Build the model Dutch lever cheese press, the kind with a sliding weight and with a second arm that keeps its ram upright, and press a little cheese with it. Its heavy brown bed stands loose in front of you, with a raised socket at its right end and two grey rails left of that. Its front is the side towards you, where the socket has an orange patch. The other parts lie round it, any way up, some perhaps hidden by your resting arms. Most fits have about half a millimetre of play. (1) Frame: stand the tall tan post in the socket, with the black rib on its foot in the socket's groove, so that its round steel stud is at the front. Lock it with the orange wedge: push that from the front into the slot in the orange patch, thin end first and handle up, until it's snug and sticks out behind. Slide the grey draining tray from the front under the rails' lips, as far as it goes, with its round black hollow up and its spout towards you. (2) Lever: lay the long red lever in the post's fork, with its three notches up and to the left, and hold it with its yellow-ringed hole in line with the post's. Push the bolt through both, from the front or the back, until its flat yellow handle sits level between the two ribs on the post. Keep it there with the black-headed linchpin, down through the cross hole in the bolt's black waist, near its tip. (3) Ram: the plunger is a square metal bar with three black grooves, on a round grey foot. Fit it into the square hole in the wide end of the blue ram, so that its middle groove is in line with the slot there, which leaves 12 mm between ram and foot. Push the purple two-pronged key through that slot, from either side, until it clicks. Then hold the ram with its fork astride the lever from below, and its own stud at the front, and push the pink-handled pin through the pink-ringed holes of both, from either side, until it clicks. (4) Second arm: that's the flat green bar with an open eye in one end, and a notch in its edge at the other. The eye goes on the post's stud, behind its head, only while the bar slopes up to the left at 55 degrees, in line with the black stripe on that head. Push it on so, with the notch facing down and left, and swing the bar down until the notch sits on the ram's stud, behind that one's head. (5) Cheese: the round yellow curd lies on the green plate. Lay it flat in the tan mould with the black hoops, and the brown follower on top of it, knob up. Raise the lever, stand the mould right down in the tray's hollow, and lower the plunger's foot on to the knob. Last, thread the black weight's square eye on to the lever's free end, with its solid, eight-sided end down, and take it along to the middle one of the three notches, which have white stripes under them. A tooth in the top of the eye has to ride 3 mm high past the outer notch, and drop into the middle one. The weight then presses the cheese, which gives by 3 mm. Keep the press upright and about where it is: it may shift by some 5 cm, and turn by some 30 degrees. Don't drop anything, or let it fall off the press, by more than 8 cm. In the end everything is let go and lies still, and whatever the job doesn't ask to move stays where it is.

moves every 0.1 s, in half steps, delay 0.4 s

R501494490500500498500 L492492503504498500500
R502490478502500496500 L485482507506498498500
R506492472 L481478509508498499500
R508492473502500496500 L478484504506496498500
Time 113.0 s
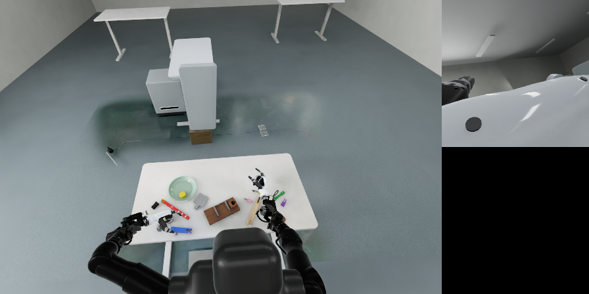C549 R544758418443443559550533580095e577736312 L432761340581547465525527593093e389683285

R506490472502500494500 L476486500506496498500
R507496481 L480496495
R505494482502500494500e516514477 L482500493500494500500
R504490478505502492500e516516473 L488488505506496498500
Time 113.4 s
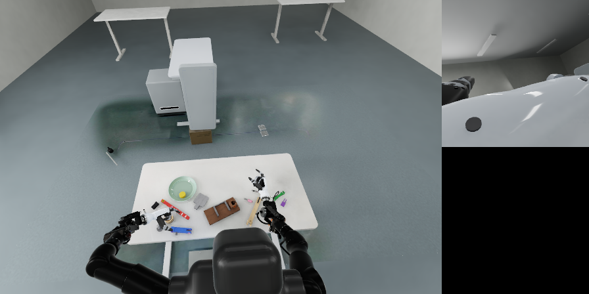C549 R543755414442442558550531581095e582737309 L430757342582548468525522594093e388684283

R504496472502502494500 L489482509510496499500
R504494472502500494500 L486496499504494498500
R506490474503500492500 L488488505506496498500
R506488474503500492500 L490486505508496499500
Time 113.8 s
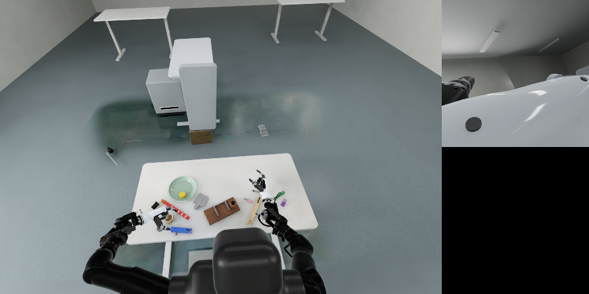C549 R544753411440443556551527582095e587739306 L427755342583548471523519596093e387685279

R506488472505500492500e516512471 L486492499506496498500
R506494478502500494500e508516473 L492490501506498498500
R504500478500502494495 L490504495502496498489
R502492476505502492495 L492494503506496498489
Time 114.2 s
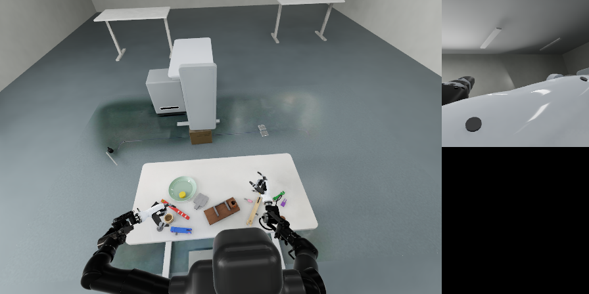C549 R544750405438445555553522582095e591740301 L425750346584549477520510597093e386687275

R504488474507500490500 L492490505506496498500
R504490474505500490500 L494490506506496498500
R506488476505502490500e510510471 L495488508508496499500
R504488474505500488500e506512468 L495486510510496499500
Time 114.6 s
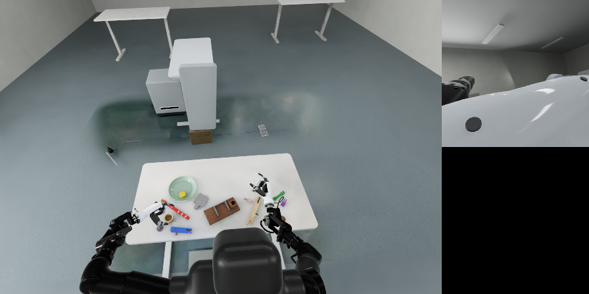C549 R544747400435446554554517582093e594741297 L424747347586548482518504598086e385689272

R502494474503500492500 L495488508508496499500
R504492476505502490491 L498490506508496499490
R506486476507502488491 L499484510512496497490
R504486476507500488500 L499482512512496497500
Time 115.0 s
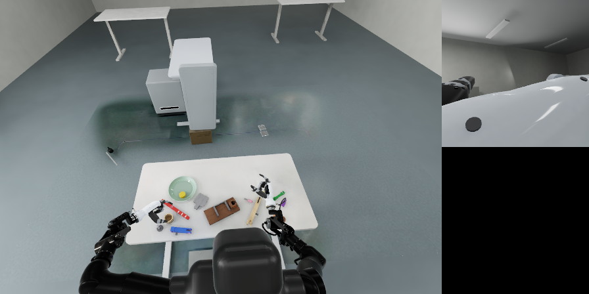C549 R545744395431449551555508583092e597741293 L423744349587548488516497599084e385689270

R504488476507500488500e506508470 L500496506508496497500
R504488476507500488500e502512468 L501486510510496497500
R502498478503502492500 L502494506506496498500
R501492480503502490492 L503488510510496497490
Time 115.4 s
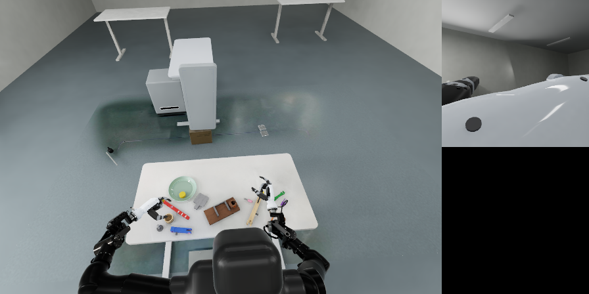C549 R545741391428451550556501583083e600742289 L422740352588548495513488598074e385690268

R502486478507500486492 L503480514514496497490
R504484478509500485500e506504472 L505482514514496497500
R504486478507502484500e500510468 L507480517514494495500
R501496480503502490500 L507486513512496497500
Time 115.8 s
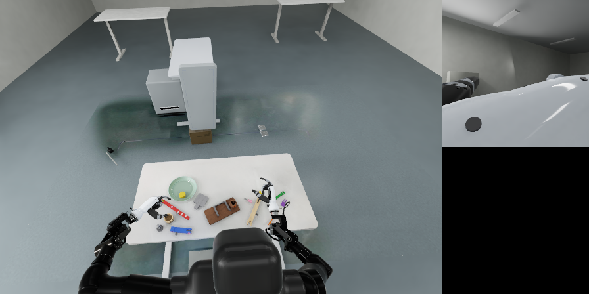C549 R546738386425455548557493582081e601743285 L423737354588547501509481598071e385692267

R501492482505500490491 L509488513512496497491
R503488482509500487491 L511482515514496497490
R503486482509500485500e500506476 L511482517514496495500e500524494
R503486482507502484500e494512469 L511482519516494495500e502528494
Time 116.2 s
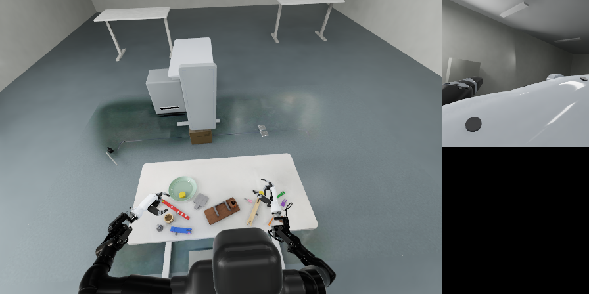C549 R546735382420460546556482581075e603742281 L423733358589544509505470595064e385692267

R501498486503502492500 L508504507506496496500
R499496488505500490492 L511496509508498497491
R501490488509500487492 L513484517514496497491
R503488486509502485500e494508477 L517484517516494495500
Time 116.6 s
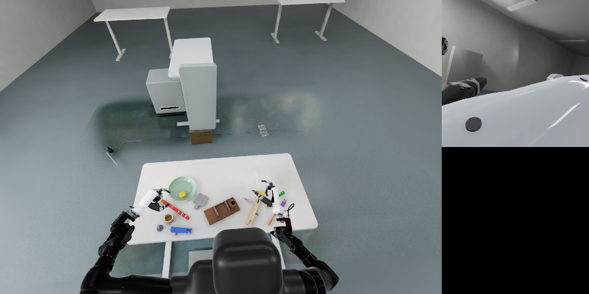C549 R547731379417465543554472580066e605742278 L425728361590541516502460592054e385694267

R503488486507502484500e488514473 L517484517516494495500
R501496490503500492500 L513490511510498497500e504530498
R501496492505500492492 L515490511510498497500e506534498
R501492492507500488492e491508487 L517500513510494495500
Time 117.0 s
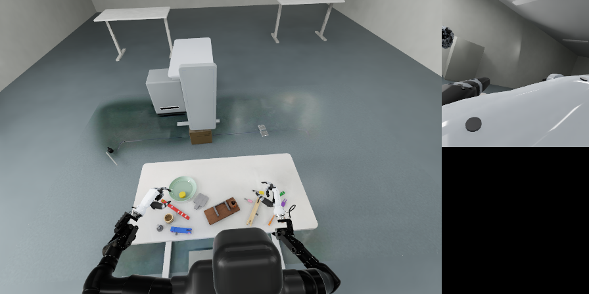C549 R547729377414471542551462577057e605742275 L426726365590537524497451587045e385698267

R503490492509502485500e487510483 L521492516514494495500
R501494492507502486500 L523486516514496495500
R500494494505500490500 L519488513512498497500
R500494496507500490492 L521488516512498497500
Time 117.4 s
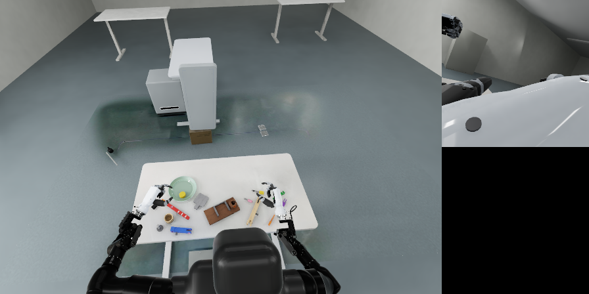C549 R548727375412476541548454575051e604743272 L429723368590533530493443582045e386703268

R500494498507500488492e488510493 L521490518512496497500e516538507
R502492500507502486500e487510491 L525490516512496497500e518542507
R500494498507502490500 L527498514510496495500
R500494498507500488500 L527494514512496495500
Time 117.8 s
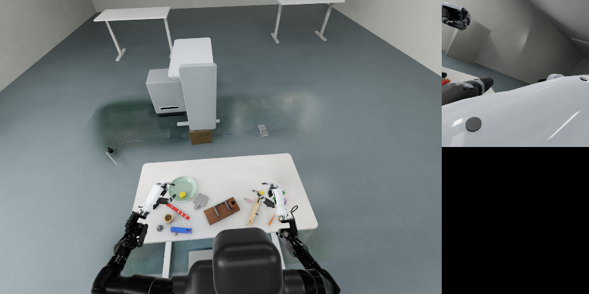C549 R548725373411481541544446572047e603744270 L433722371589528536490436576045e388708269

R502496500505500490500 L519492511510498497500
R502494502505500490500e494504500 L519498509508498497500
R500494504507500488500e492506501 L523498512508496497500
R500496506509502489500 L529500512508498497500
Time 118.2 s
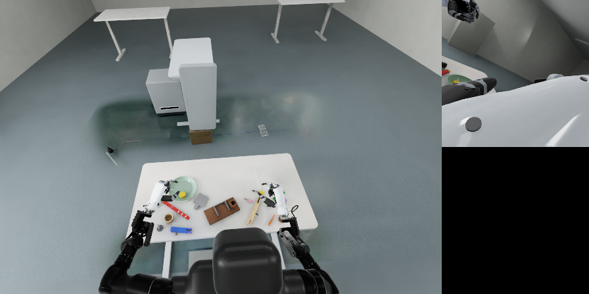C549 R548723373409487540539439569041e602745270 L437720374588523541486429569045e390715271

R500496506507502488500 L531498510508498497500e525540510
R500492506507500488500 L527498510508498497500e528542506
R502496504505500492500 L520506503
R501498510507500488500 L506504502
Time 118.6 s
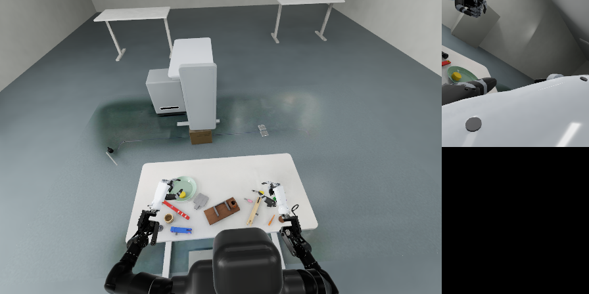C549 R548722374409493540534433566041e602745270 L441719377588519544483426565045e393719274

R501498516509502485500e495502518
R501494520509502485500e493502519
R499496518509500489500 Le510516495
R499496512507500492500 Le513520493
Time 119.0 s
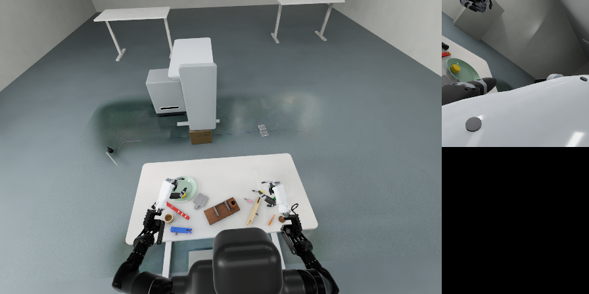C549 R548721375409497540530428562041e603744272 L446719378588516546482423561045e397725275

R499498512504500494500 L504508498
R499502512
R501502512502500496500
R499502512
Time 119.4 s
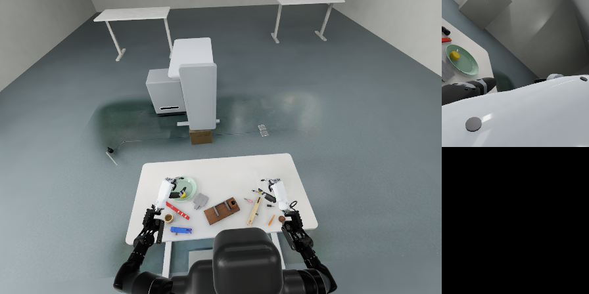C549 R548720378409504541522421558041e602744275 L445718378587515546482422560045e398726275

R499502510502502496500
R499500508
R499500508502500498500 Le508512497
R499502510 Le510514497
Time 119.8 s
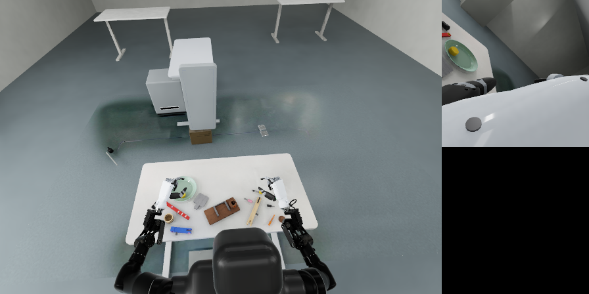C549 R548721381409506541520420556041e602744278 L445719378587515546481423561045e398727275

R499502510502500496500 L502504498
R499500508
R499500508e490506505
R499502508502500496500e487506507
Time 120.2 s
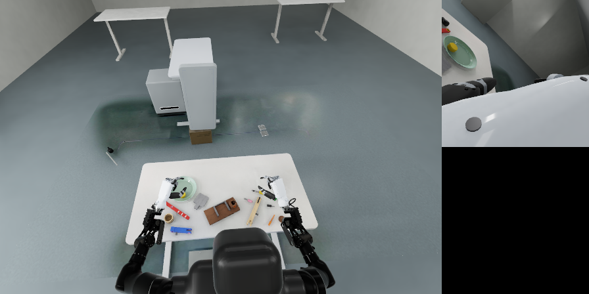C549 R548721382409507542519419555041e602744279 L445719378587516546482423561045e399728274

R499502510
R499500510
R499500508500500498500
R498500504
